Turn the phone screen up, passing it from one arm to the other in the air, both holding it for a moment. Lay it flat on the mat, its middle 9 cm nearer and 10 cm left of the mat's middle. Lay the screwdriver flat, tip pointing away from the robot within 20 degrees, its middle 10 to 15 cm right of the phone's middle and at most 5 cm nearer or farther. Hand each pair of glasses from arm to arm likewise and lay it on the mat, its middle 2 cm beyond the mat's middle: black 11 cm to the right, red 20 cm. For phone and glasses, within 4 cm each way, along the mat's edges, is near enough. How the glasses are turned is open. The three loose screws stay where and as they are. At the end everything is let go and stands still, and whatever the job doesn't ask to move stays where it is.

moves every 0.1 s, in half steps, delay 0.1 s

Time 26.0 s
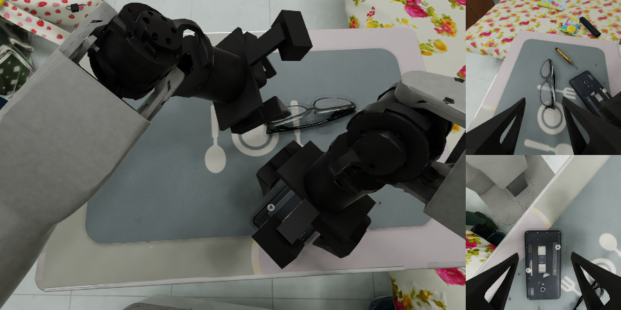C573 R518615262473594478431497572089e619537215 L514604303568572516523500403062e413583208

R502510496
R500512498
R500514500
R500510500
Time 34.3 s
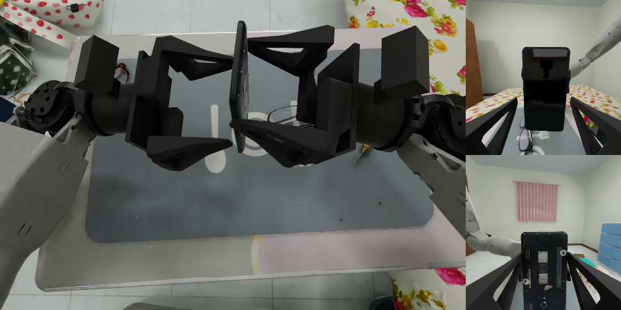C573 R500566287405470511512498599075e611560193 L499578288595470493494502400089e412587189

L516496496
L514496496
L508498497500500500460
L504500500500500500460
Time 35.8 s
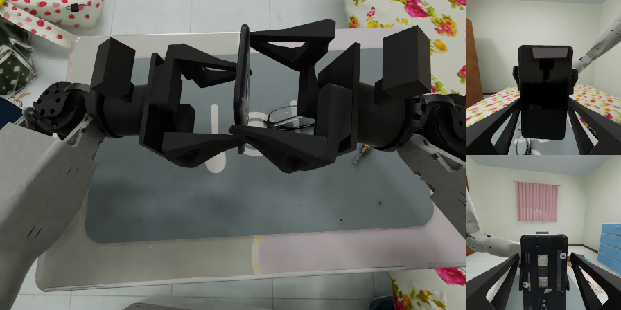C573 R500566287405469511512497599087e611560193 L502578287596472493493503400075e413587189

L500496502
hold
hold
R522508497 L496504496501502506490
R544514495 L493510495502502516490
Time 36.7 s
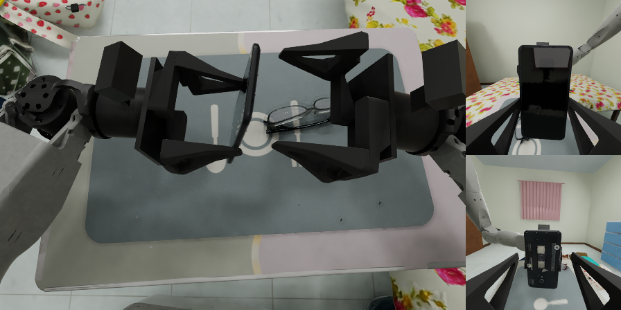C573 R510571285404472506508497600089e615557192 L500581285599489490490502400075e406586189

R541528507499478478460 L485520492504504534490
R544530515501474472461 L486522488507506539490
R543530519503476471482 L479522492507504539490
R540528517505474473500e491488541 L477522495507504539490
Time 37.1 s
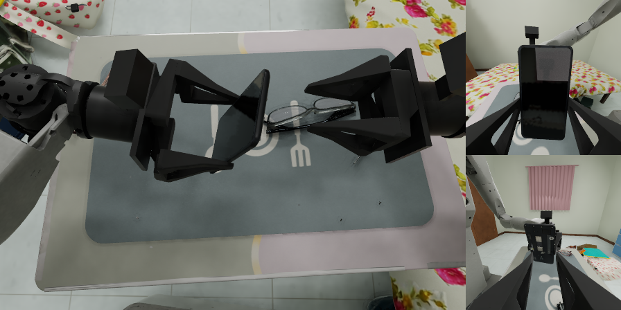C573 R518577286401487492492498600037e616553196 L499586282598512487487500401075e398583191

R538530516505474473500e487490544 L479522492506506538490
R532530514505474475500 L481522492509506539490
R532530512507472473500 L481522494509504539490
R534528518509474475500 L479520494508504537490
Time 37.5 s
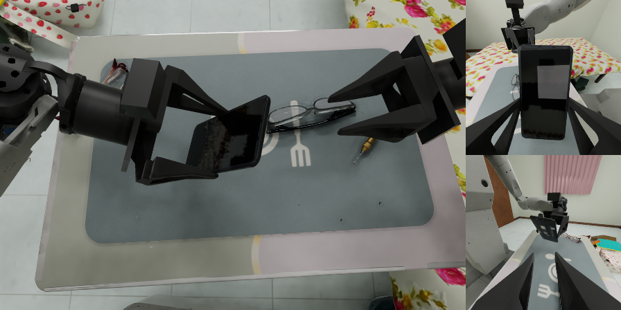C573 R527585286404507472472498596035e615550204 L495592280591539485484500401075e389578196

R536526518511474475500 L479520494509504539490
R534528516511474477500 L477522495509506539490
R532528514513474476500e492466553 L479518494510506537490
R532526514514476478500e496460553 L477518497511506539490
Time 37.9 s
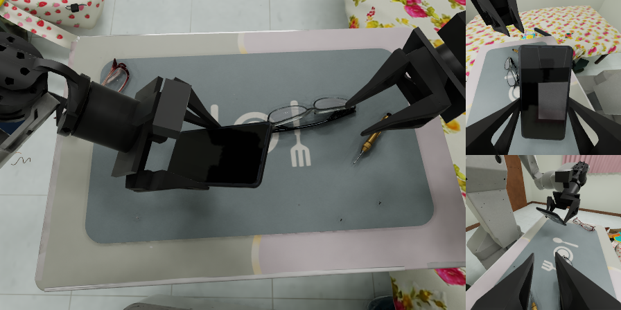C573 R534592288414526456454499589035e612547213 L491597278577562485481500402075e383574201

R536522516516474478500 L477518497511506539490
R537516524516478480500 L480516498510506537490
R528516519514478482500 L480516498510506537490
R525524509514478484500e499460540 L478518501513506539490
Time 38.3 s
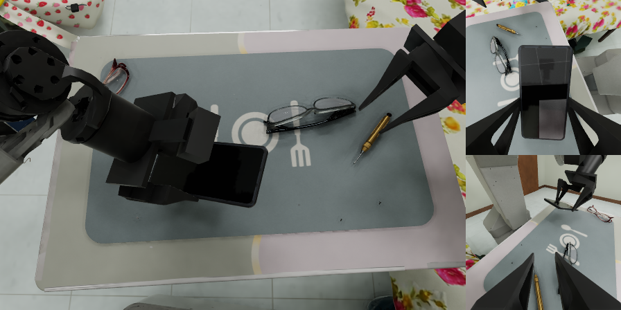C573 R540596290426540446441499581035e611542220 L488602275559579486477499403075e379570207

R527522511514478484500 L478518501513504539490
R528512519514482486500 L480520502512504533490
R525508521515484488500 L484520504511504527490
R520516514513484490500 L488524503509502521490
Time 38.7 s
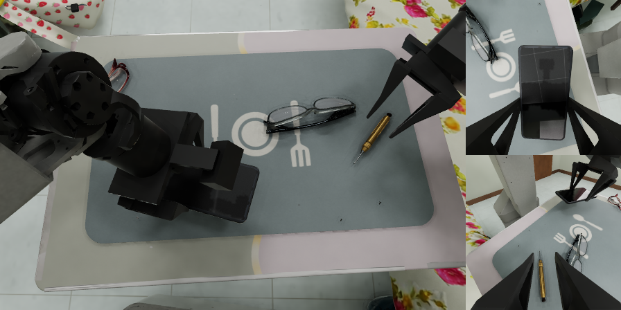C573 R546603291441554440428499570035e611535227 L484608273534594490473500404075e378565215

R519522508511486491500e497470527 L491524505506502515490
R515524504509488493500e499470524 L495526507503500508490
R515518508507490493500 L495528509e511514489
R508508517507494495500 L495530507e512516484
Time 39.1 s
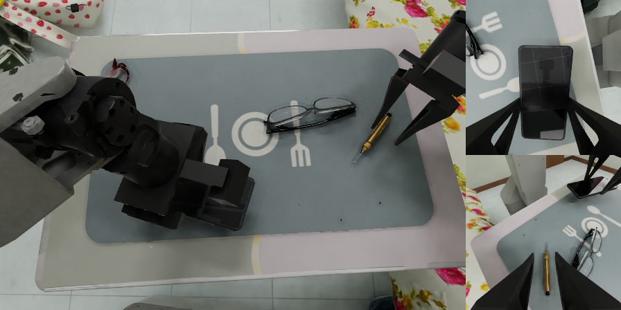C573 R550609290451561438422500562035e610531231 L482613272525597492471500404075e378565218

R505514511506494497500 L500528500
R502514504 L501522494
R502514502 L500516498
R502518498e497496506 L498516502
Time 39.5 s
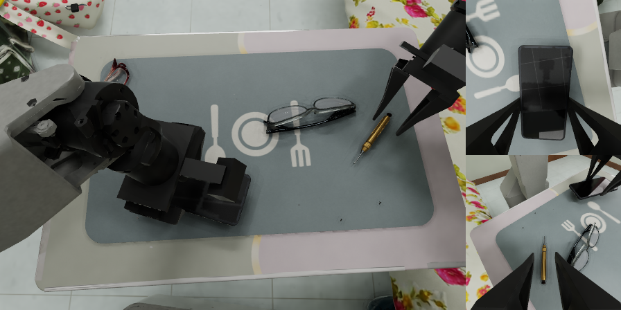C573 R551610293453564439420498560035e609530233 L482617273524597493472500404075e379566216

R502520496e496498504 L498516502
R500510500 L500518502
R497498506 L500518502e514516486
R496496504 L500512502e514516486
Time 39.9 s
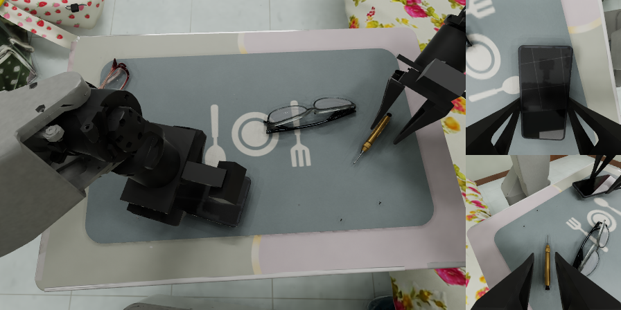C573 R552614291454564438419500559035e608531233 L482619273525597493472500404075e380567215

L502508498500500502514
L500506496498502502511
L498502502500500500510
hold
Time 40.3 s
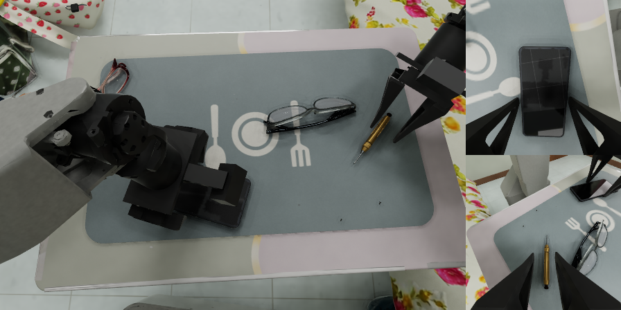C573 R552613292454564438420500559035e608531233 L482621273524597493472500404084e381569213

hold
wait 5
R500506500502502498500
R498512500
R502512498
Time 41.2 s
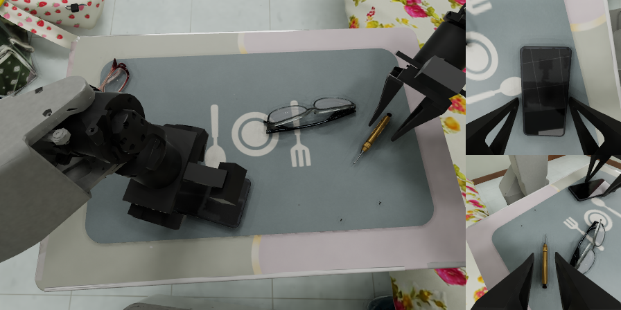C573 R551614292453564439420499560035e608531234 L482621273524597493472500404084e381569213

R500512496500504498500
R498516496
R502514496
R503516494
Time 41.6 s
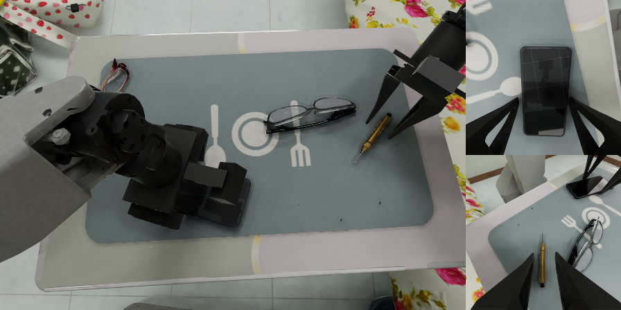C573 R550614293452565441421499562035e608531234 L482621273525597493472500404084e381569213

R502518496
R502520496
R502522496
R501520494
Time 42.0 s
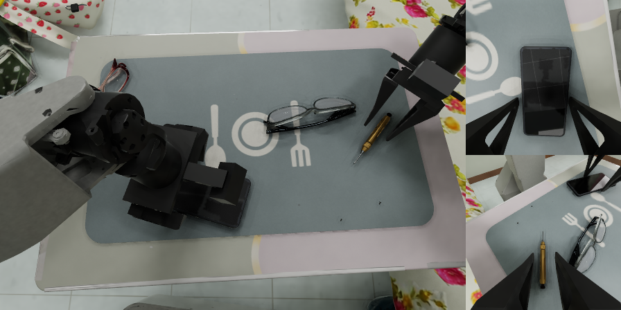C573 R551616293452565441421499562035e607532234 L482621273525597493472500404084e381569213

R501520494
R501518494
R502518496
R502516496
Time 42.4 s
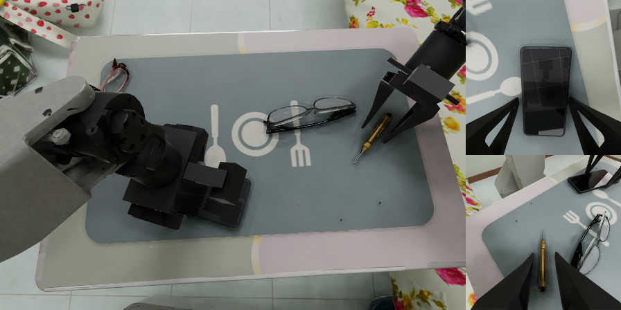C573 R551619293452565441421499562035e606533234 L482621273525597493472500404084e381569213

R501518494
R503518494
R503518494
R503518494
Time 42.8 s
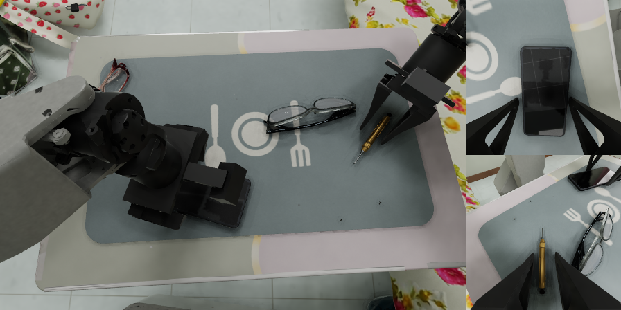C573 R550620294452565441422499562035e605534234 L482621273525597493472500404084e381569213

R500500500
hold
hold
R502504498
R502504498500500500464
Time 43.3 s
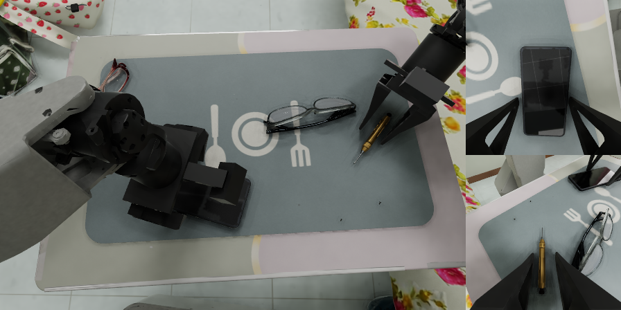C573 R550621294453565440421499562036e604534235 L482621273525597493472500404084e381569213

R502504498500500500464
R496502502500502502478
R496502500500500502490
R498502498500500500490
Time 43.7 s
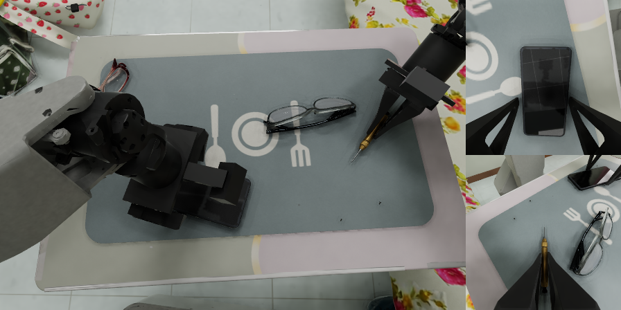C573 R551621294452565441422499562010e604534235 L482621273525597493472500404084e381569213

R500502498500500500490
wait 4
R500476498 L500488500500500500506
R500452498 L500474500500500500506
R500426502 L496452500
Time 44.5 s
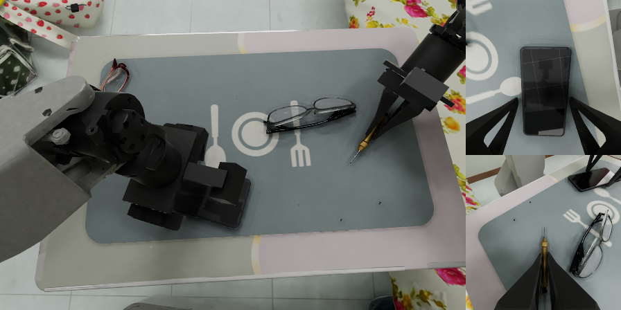C573 R549620292453564440421499562010e605533234 L482620273525597493472500404088e381568213

R505410509502504500490 L495434505500496500500
R499424508502516500490 L479440525499484494471
R492448501502528500490 L466456534499474488471
R489476491500534500490 L454480534496466486483
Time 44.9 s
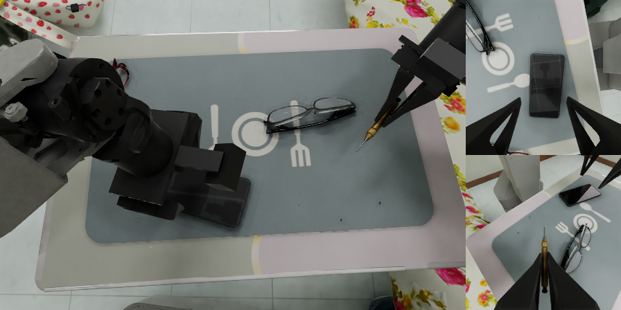C573 R547605294447565445427498568010e612527231 L481608276529596494478501402068e379567214

R491494479498536498490 L450504520492464487500
R489500479498538498490 L455512513492466487500
R487500479498538498490 L454512518494464487500e509530426
R486498484500538500490e535508441 L455508525498464484500e519536423
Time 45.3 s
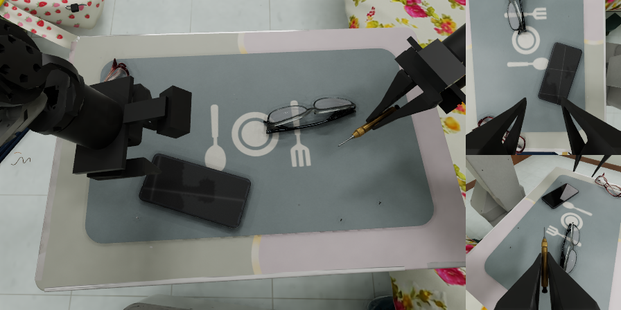C573 R543604291435565461448499585010e621526222 L471605284539592501503500400059e376568205

R484498484500538500490e533510440 L461510525498462482500
R483504478498540500490 L465516512496466484500
R485508472496538500490 L465512514498468486500
R483502476496538500490 L468508518500470486500e543532441
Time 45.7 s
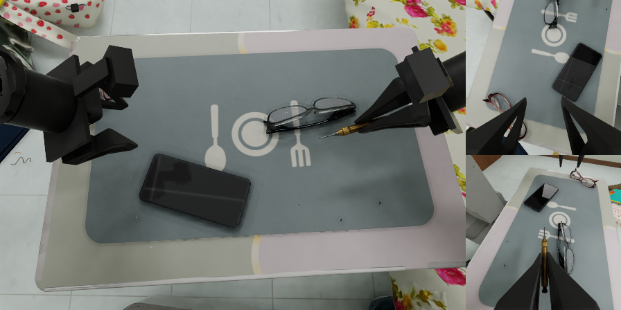C573 R539604290426565482475498597010e627526212 L462604291547587514528500404059e380574193

R484498482496538500490 L468506520500470486500e552534444
R482496482498538502490 L474508517500472486500
R482498482498538502490 L478508515500474486500
R481500478498538500490 L478508515501474488500
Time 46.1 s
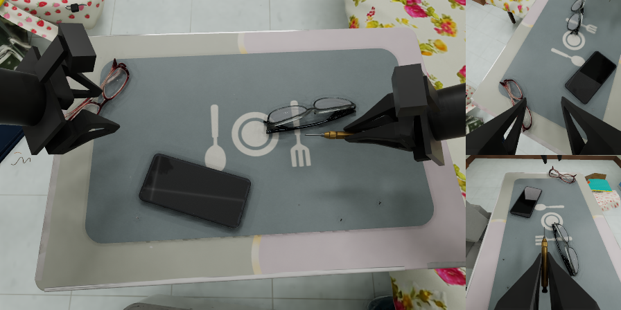C573 R535605288424565504504498600010e632526202 L455604297551582526547499412059e388579184

R479500478498538500490 L474506517503474490500
R477498479498538502490e511512454 L478504517503476492500e561524467
R479500478496538502490e507516455 L480504514503478492500e565524470
R479504474496538502490 L484506516505480489500
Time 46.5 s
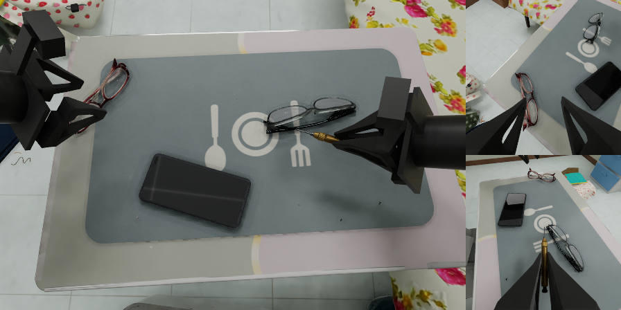C573 R532604287428564527533497594010e634527194 L449604301550578538562498422059e397583178

R474506471496536502490 L486508514505482489500
R475504473496536502490 L481512512503480492500
R475500479496538502490 L483512512503482494500
R474498481498538502490 L487516512503486494500e557512487
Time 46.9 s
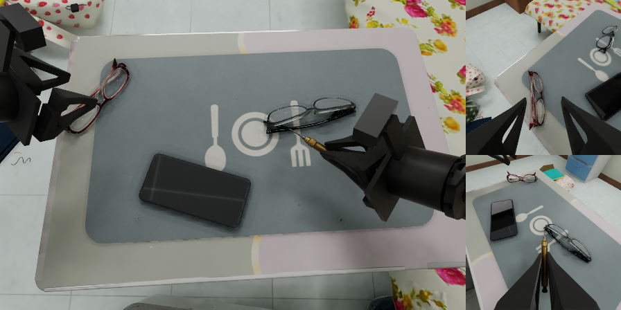C573 R528606283439564546559498581010e634531188 L444604305548573548572497431059e407587174

R471502477498536502490 L493520507501488494500e559512489
R469502475496536504490 L496526504500492496500
R465500476496536504490 L502526500500496498500
R465500478498536504490e468558482 L498518500
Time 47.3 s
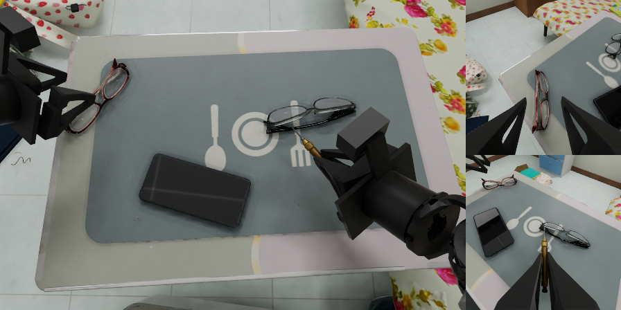C573 R526606281455565562580498560010e632536184 L443607307547571552577496436059e417589172

R465502478498536504490e461564480 L500508498e522504497
R465506478496540504490 Le522504499
R458508471495536505490
R457502477499536506490 L506500499
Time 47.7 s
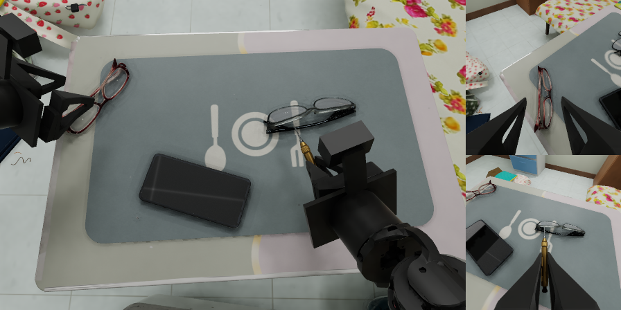C573 R523607278476565572594497535010e625547182 L441609307546571553578497437059e419589171

R464496484501538506490
R464504484499536506490e421586461 Le520502502
R462510482498534504490e353636366 Le526504501
R472522483498530502490e332638337
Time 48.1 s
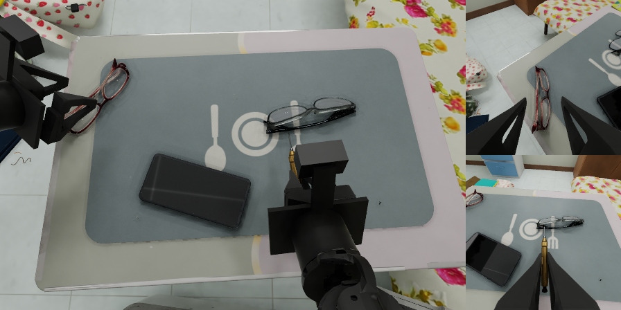C573 R519607276491564576599498512010e616558180 L442609306547571552577496436059e420589171

R477538477496534502490e316632326 L506498499
R485552476496530502490e326614335
R493562477494528501490e339594346
R499570478494522501490e355576360 Le529502505
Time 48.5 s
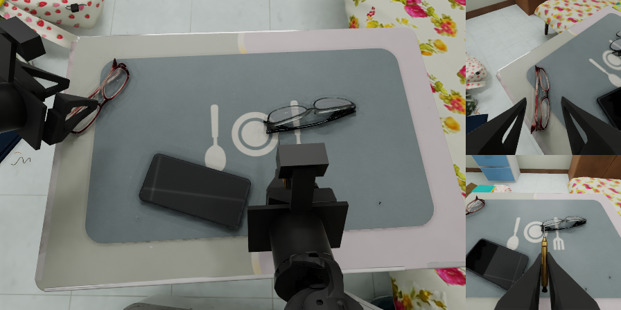C573 R514607276497562578600500505010e602572167 L442610306547571552578496437059e423589171

R501570478494518501490e373560376 Le533504504
R501562478494512501490e391544394
R500554480494508501490e409530414
R496542482494504503490e430520438
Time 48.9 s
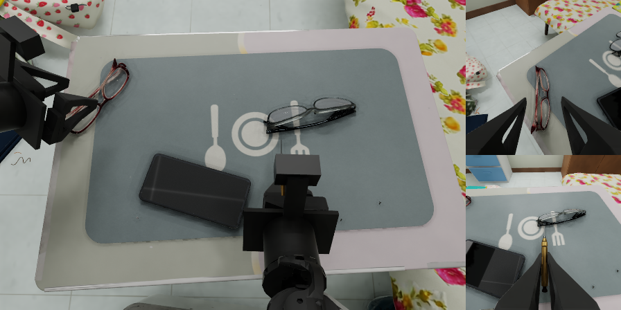C573 R515614275503562578600499497010e587580153 L442610306547571553578495437059e427590171

R488530487 L496502500e523502503
R487512495 Le527502503
R501504508e465508478
R503506508e454510471 L504500500
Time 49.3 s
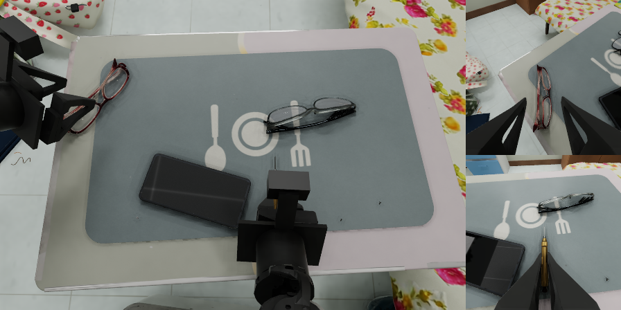C573 R514619273503565576600500496010e578582145 L441610306546572553578496437059e428590172

R494510497
R478514486496496504516
R494502501500498502516e489502495 Le514500502
R501498506500500500514e490502497 Le512500503
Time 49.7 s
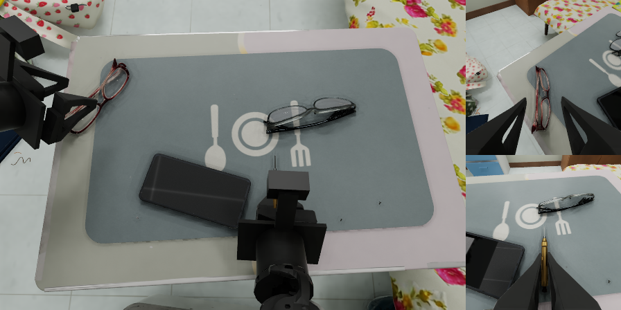C573 R514620272503564576600500496017e573583141 L442610306547571552577496437059e429590172

R500498504
R494498503
R496500502
hold
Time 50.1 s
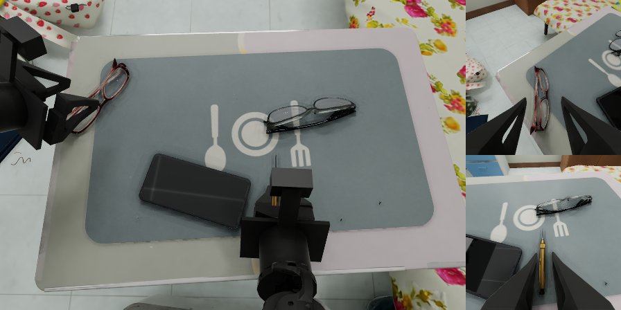C573 R515620273504564577600499495025e572583141 L443610306547571552577496437059e430590172

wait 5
L500506498
L498510496500502498500
L498510496
L500512496
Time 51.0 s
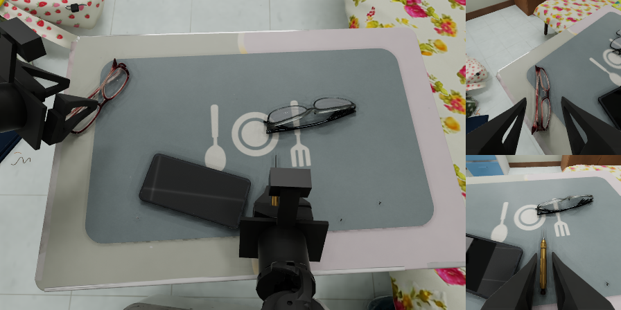C573 R514620273503564576600500496025e572583141 L442611306547571552577496436059e430590172

L502514496500502500500
L502512496
L502512496
L504512498
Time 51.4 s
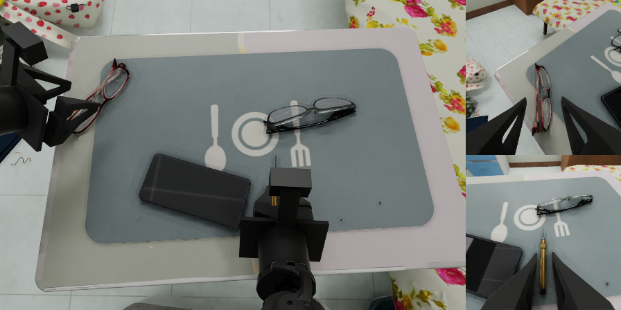C573 R514620273504564576600500496025e572583141 L442612306548571552576496435059e430590172

L504514498
L502516498
L502516498
L502516498
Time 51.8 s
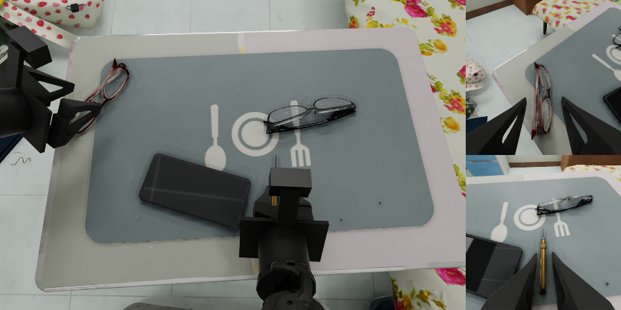C573 R514620273504564576600500496025e572583141 L442614306548571552576496435059e431590172

L502518498
L502518496
L502518496
L502514496
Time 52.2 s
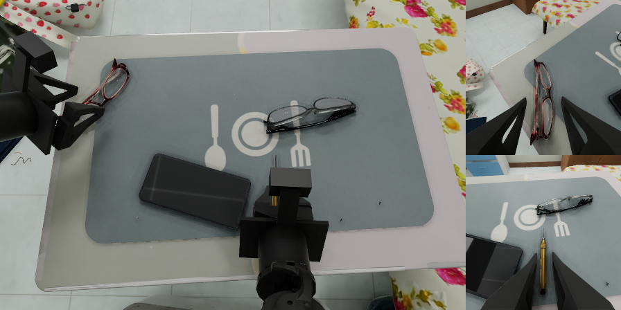C573 R514620273504564576600500496025e572583141 L442617307548571552576496435059e431590172

L500514496
L500512496
L500514496
L502514496
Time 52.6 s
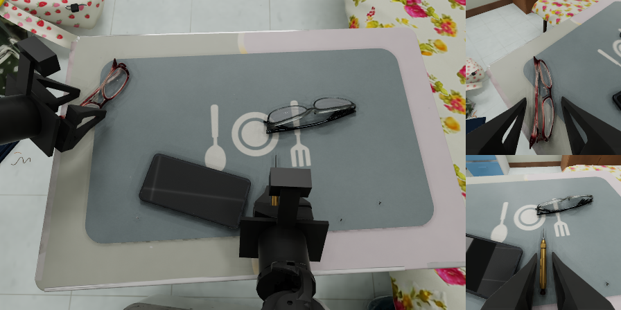C573 R514620273504564576600500496025e572583141 L442619307548571552576496435059e432590172

L502514496
L502514496e489500495
L502514496e487500495
L500516496
